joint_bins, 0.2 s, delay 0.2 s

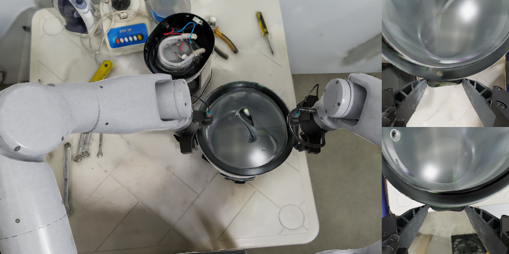R joints 34 -33 -71 -103 47 16 39, 354 -279 169, 2 20 -98, 99 -10 0, 66. L joints 162 78 -130 -95 -85 28 -19, 371 -7 161, 0 -22 -97, -100 -2 0, 64. Camera 95 10 1150, 29 -2 -96, -6 -100 0

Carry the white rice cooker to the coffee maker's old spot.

131 129 127 127 128 128 129 255 127 127 129 127 128 127 127 255
